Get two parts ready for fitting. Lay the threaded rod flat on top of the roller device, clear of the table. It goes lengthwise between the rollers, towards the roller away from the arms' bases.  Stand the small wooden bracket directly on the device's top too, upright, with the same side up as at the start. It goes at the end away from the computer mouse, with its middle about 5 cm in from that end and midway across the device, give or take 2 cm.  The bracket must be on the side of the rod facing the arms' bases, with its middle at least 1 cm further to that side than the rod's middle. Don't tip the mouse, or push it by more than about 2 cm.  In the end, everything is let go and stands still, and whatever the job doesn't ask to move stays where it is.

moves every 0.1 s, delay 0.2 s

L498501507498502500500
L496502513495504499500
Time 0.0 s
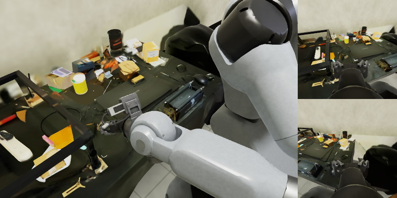C543 R580638494427556539548501588090e685599390 L471640374459561568586501550090e574590271

L492502526492508499489
L489502535490510499489e405491478
L486503545486513499481e347442474
L488510548482517498487
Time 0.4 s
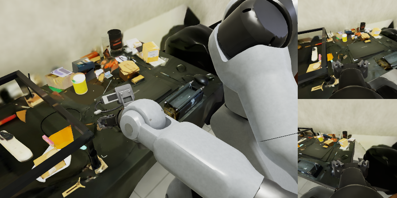C543 R580638494427556539548501588090e685599390 L467640385468570564591505541078e542583270

L486514551478519497481e321398548
L480513552477519498486e337367598
L474510553477519500480e374355637
L471512555476519500486e413375658
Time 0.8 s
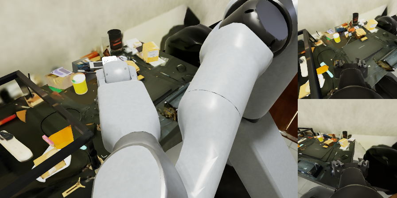C543 R580638494427556539548501588090e685599390 L464644403485583553598505520059e494555282

L470512561475519500480e448409665
L472510566477520500486e476444657
L473513563480518500481e498478636
L474520553481515499487
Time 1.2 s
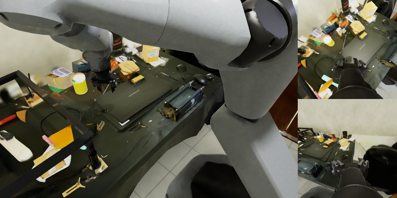C543 R580638494427556539548501588090e685599390 L457648426499596526599504491035e467522332

L476527545489508500491
L478531542497502501500
L486532527e510523546
L492528521e511518538
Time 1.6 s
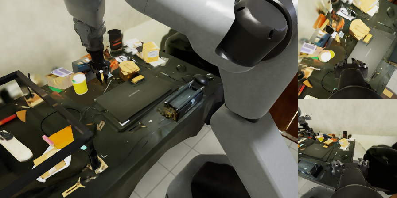C543 R580638494427556539548501588090e685599390 L448660446503600509597499476021e469523373

L491518509
L495512504
L498505503
L500502501
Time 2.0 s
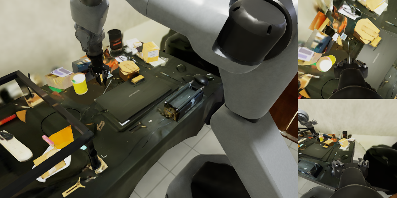C543 R580638494427556539548501588090e685599390 L446666451502600509597500477021e471529382

hold
hold
L501503501
L502506501
L502507501
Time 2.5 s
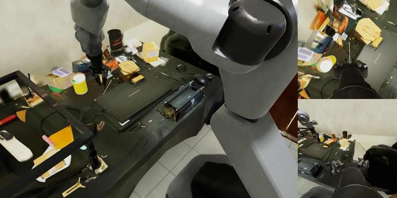C543 R580638494427556539548501588090e685599390 L446667451502600509597500477021e471530383

L501507501
L501506502e504501508
L502506502500499500500e505500509
L499506500
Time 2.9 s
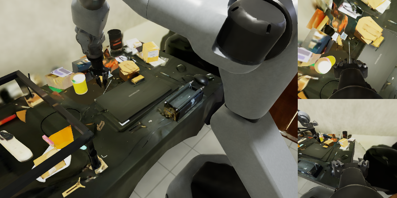C543 R580638494427556539548501588090e685599390 L447670452503600509597499477021e471531385

L498506500
L500507499
L500507500
L500507500
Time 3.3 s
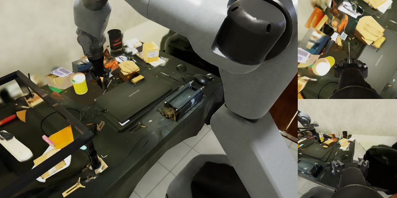C543 R580638494427556539548501588090e685599390 L447671452502600509597500477021e472532386

L500506500
L500506500
L500506501
L500505500
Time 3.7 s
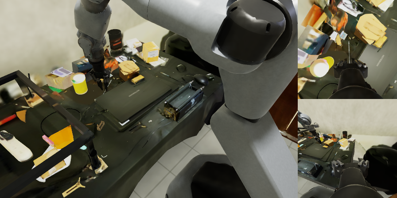C543 R580638494427556539548501588090e685599390 L447674452502600509597500477021e472534387

L500504500
L499503501
L500503501
L500503500
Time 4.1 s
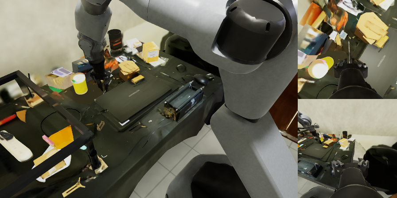C543 R580638494427556539548501588090e685599390 L447675452502600509597500477021e472535387

L500504500
L500504500
L500500500
hold
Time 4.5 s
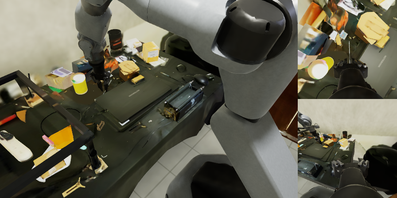C543 R580638494427556539548501588090e685599390 L446675452502600509597500478021e472536387

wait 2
L500502500500500500486
L500503500500500500486
L500503500500500500484
L500502500500500500492
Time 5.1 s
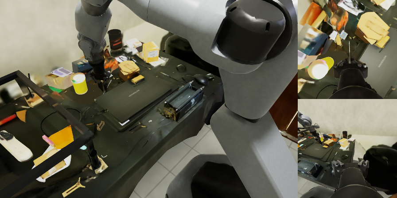C543 R580638494427556539548501588090e685599390 L447676452502600509597500478007e472536387

hold
hold
L497500501500503500500
L495499501500506500499
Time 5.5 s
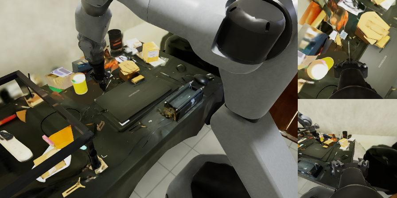C543 R580638494427556539548501588090e685599390 L447676452502600509597500478002e472536388

L492497501500508500499
L491496502500509500499
L492489502500507501499
L494483501500505501499
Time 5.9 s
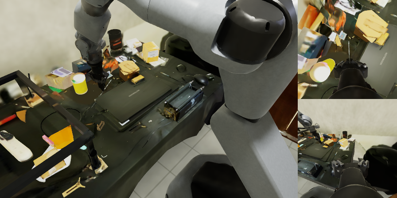C543 R580638494427556539548501588090e685599390 L444675453504600509594499466002e472536388

L497476502
L498475502e497485489
L500481500e496490489
L501487502
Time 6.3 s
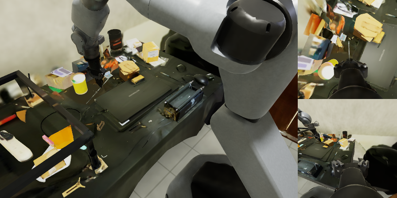C543 R580638494427556539548501588090e685599390 L443668453503600508592501462002e473532388

L502493501
L500496500
L500498500
L500498500
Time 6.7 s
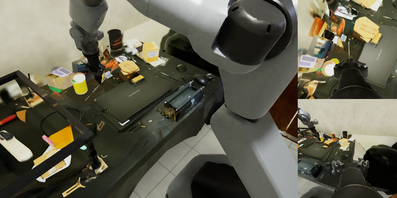C543 R580638494427556539548501588090e685599390 L443665453503600508592500462002e472530386

L500498500
L500498501
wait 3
L503493500
L507487499
L514479498
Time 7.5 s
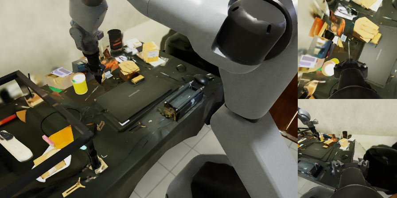C543 R580638494427556539548501588090e685599390 L443664453503600508593500462002e472528385

L520474497
L532469496
L541468494500502499499
L553476492500506499498
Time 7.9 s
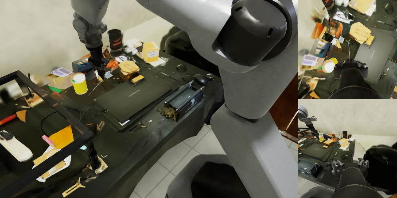C543 R580638494427556539548501588090e685599390 L451654452503600508593501463002e474519381

L559485490500509500498
L565494488499511499498
L565499488499511499498e514482505
L565501488500510499498e515484508
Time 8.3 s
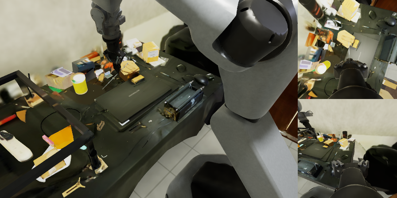C543 R580638494427556539548501588090e685599390 L473646448504600508588501453002e478508378

L564501488500510499498
L563500488499511499498
L564500488499511500498
L563501488500510500498
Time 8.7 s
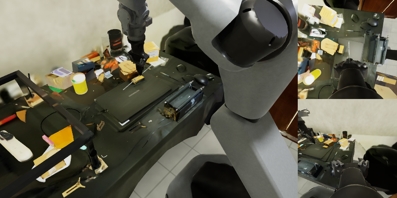C543 R580638494427556539548501588090e685599390 L502647444505600507580500439002e483503382

L564503487500510499498
L562506488499508499498
L561509488499506499498
L553511488499504499498
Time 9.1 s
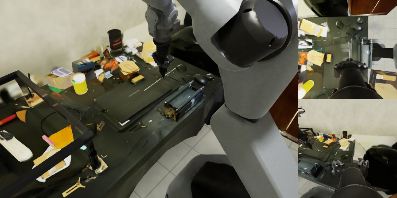C543 R580638494427556539548501588090e685599390 L523647441506600507573501431002e488502388

L546511489e503518521
L535509492e500518516
L529508493
L517505496
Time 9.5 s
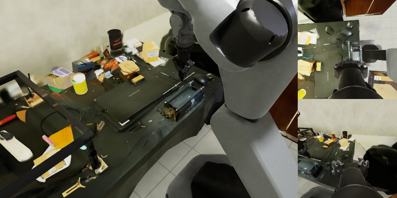C543 R580638494427556539548501588090e685599390 L542651438507600507571500429002e491506396

L510503497
L505502499e496507501
L503502498e495507500
L502501498
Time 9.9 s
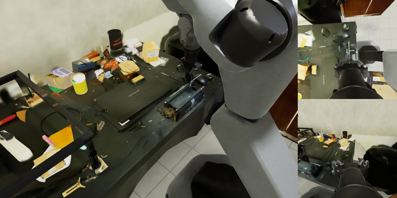C543 R580638494427556539548501588090e685599390 L546652437507600506570500429002e492509398

hold
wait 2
L501505500
L501508500
L500512501
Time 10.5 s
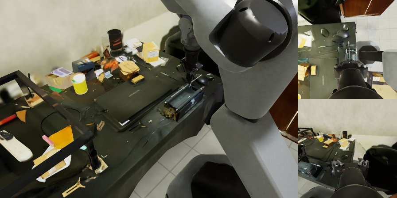C543 R580638494427556539548501588090e685599390 L547653436507600506570499429002e491511399

L499514501
L499514501e493518505
L499513501e492519503
L501510501
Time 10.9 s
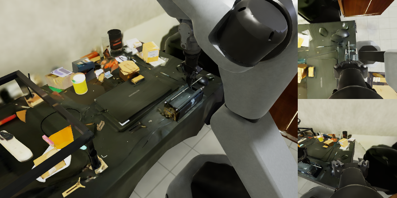C543 R580638494427556539548501588090e685599390 L546658436507600506570499429002e490515401

L500508501
L499506501
L499504500
L499502501501500501514e496507499
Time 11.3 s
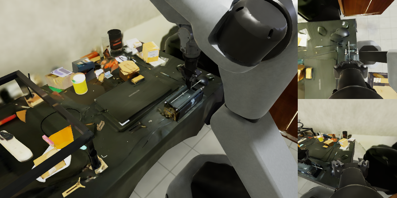C543 R580638494427556539548501588090e685599390 L547661436507600506570499429002e488519402

L499501501501500501509e496506499
L502500500500500500506
hold
hold
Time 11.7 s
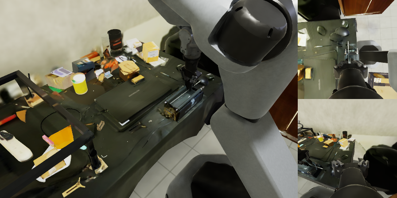C543 R580638494427556539548501588090e685599390 L547661436507600506570500429010e488521402

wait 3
L499493501
L499485501
L494477498500499500500
L490474494499498500500
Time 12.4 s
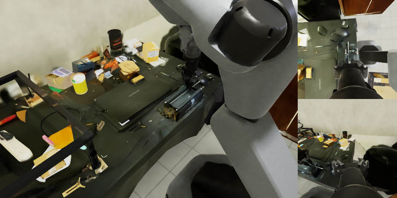C543 R580638494427556539548501588090e685599390 L546659437506600507570501429010e487518399

L477476487499495500500
L466478482499494500500
L452486475498492501505e494469462
L446493472497491501505e499469464
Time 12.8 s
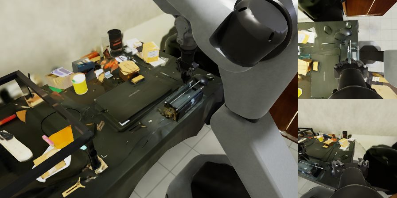C543 R580638494427556539548501588090e685599390 L537649434505600507575500434010e484510389

L440497471497490502506
L440499471498490501500
L442501470497490500505e497485467
L443501471497489500500e504483475
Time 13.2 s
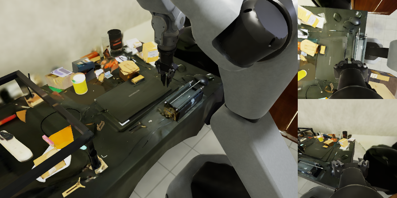C543 R580638494427556539548501588090e685599390 L510647422503600504584500445018e481500372

L438499473498489502505
L439500472498489502500
L441500473498490501500e502492483
L442500474498490500500e504492490
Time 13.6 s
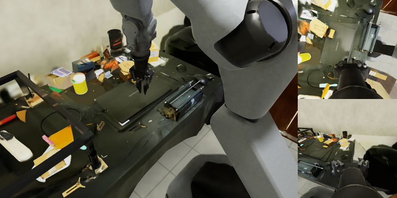C543 R580638494427556539548501588090e685599390 L489647413501600502590500456022e480497363

L440507473498490502505
L441514474498489502505
L454524476498493500500
L461530481
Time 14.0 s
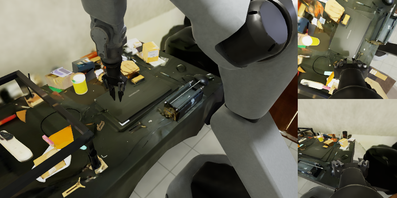C543 R580638494427556539548501588090e685599390 L465650403499600500595501469026e478498358

L475530484e486522507
L482526487
L491518492
L496512494
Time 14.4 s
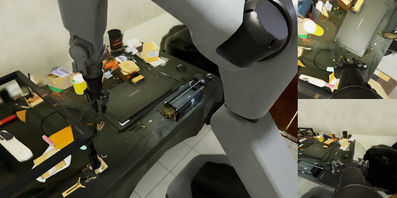C543 R580638494427556539548501588090e685599390 L451661397499600499596501471027e473506359

L501506497
L503502497
L503501498
L503501498
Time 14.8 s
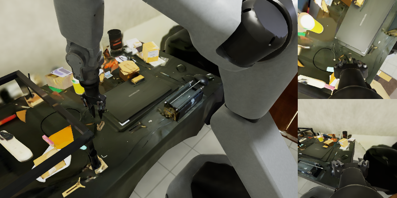C543 R580638494427556539548501588090e685599390 L450663397499600499596501471027e471508359

L503501498
L503501498
L503501498
L502501498
L502501499
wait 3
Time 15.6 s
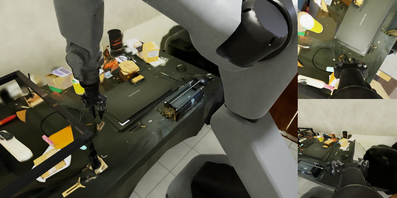C543 R580638494427556539548501588090e685599390 L450663396499600499596500471027e471509360

hold
L501504500
L501508500
L500513501
L499515502500501500500
L499515501
L498514502
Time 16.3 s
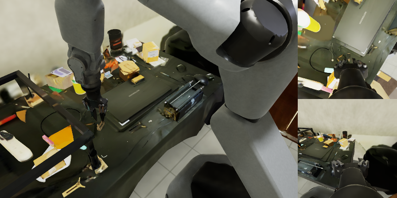C543 R580638494427556539548501588090e685599390 L452669395500600498596499471027e469512361

L498513503
L498512503
L498508502e496508498
L497505502e497506497
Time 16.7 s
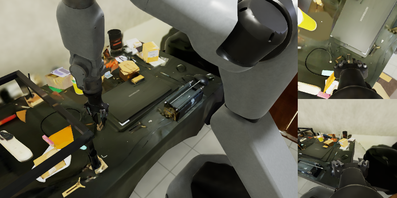C543 R580638494427556539548501588090e685599390 L452674395500600498596499471027e468516362

L497502502501500501473
L497500502500500501472
L499499502500500500484
L499499502500500500488
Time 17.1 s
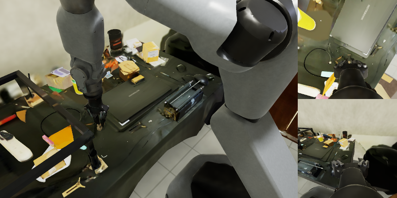C543 R580638494427556539548501588090e685599390 L451675396500600498596499471013e467518362

L498499502500500501488
L498499502500501501488
L499495501
L499491501
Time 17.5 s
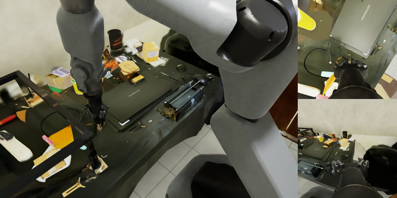C543 R580638494427556539548501588090e685599390 L451675396500600498595500470013e467517362

L499483500
L499479499
L499479499
L499482499
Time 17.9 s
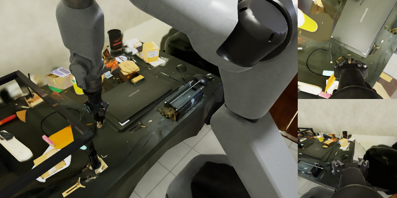C543 R580638494427556539548501588090e685599390 L451670397500600498595500470013e469514361

L499488498
L499492499
L500496498
L499498498
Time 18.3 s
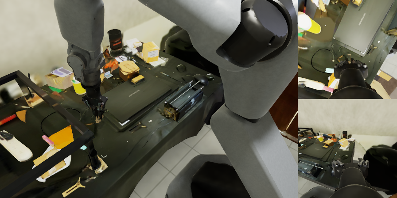C543 R580638494427556539548501588090e685599390 L451664397500600499595500470013e470510359

L499499498
hold
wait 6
L505496501
L511493502500502500490
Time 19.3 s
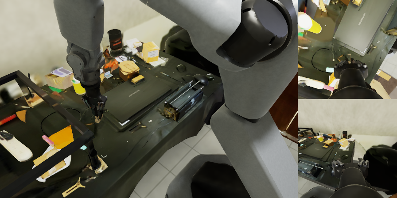C543 R580638494427556539548501588090e685599390 L451664396500600498595500470013e471508359

L519487506501505500490
L525483508501507500490
L534477511500508500490
L541474512500510500490
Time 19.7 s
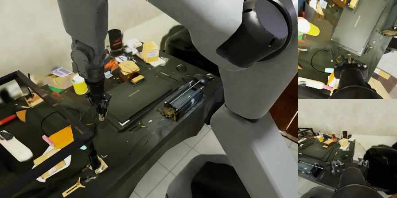C543 R580638494427556539548501588090e685599390 L458659397500600499594500465013e474504358

L549476515501511500490
L554478514500512500490
L559485515500513499490
L559490516501512500490
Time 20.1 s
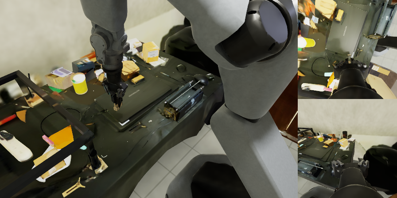C543 R580638494427556539548501588090e685599390 L477650402499600498587500451013e480496360

L561496514500512499490e515493526
L562499514500513499490e514497531
L561502515500513500490
L562504513500513499490
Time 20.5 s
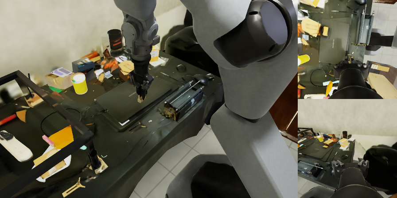C543 R580638494427556539548501588090e685599390 L500647409499600499578501438013e486492369

L556506512500508499490
L550508510
L541508509e499519525
L534507507e496520520
